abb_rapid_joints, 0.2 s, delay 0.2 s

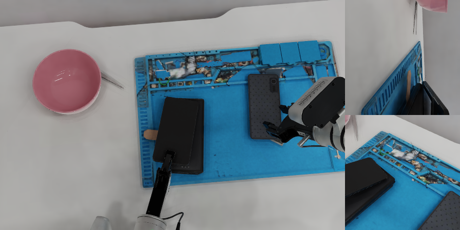R joints 43 61 13 93 38 -11 -133, 391 -223 108, 45 32 -83, 61 -79 3, 42. L joints -17 -129 1 -48 77 65 -49, 345 3 69, 90 -35 -28, 26 -9 96, 9. Camera 162 19 939, 30 -4 -95, -12 -99 0
T_ROB_R: MoveAbsJ [42.7,60.7,13.3,93.2,37.8,-11.3,-133.5], vmax, fine, tool0;
T_ROB_R: g_MoveTo 41.9;
T_ROB_L: MoveAbsJ [-17.2,-129.2,1.0,-47.9,77.3,65.1,-48.7], vmax, fine, tool0;
T_ROB_L: g_MoveTo 8.7;

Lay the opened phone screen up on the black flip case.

T_ROB_R: g_MoveTo 42.8;
T_ROB_L: MoveAbsJ [-17.0,-129.4,1.0,-47.9,77.6,65.2,-48.7], vmax, fine, tool0;
T_ROB_L: g_MoveTo 0.0;
